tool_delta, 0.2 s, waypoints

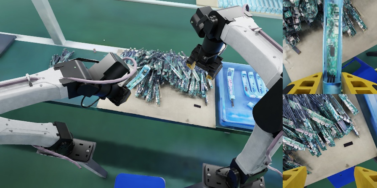R 221 535 420, 7 99 11, 78 2 -63, 57. L -69 564 346, 32 85 41, 77 1 -63, 21. Camera 718, 0 86 51, 100 0 0

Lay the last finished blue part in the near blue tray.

R485484512496495504501 L525531498498508502487
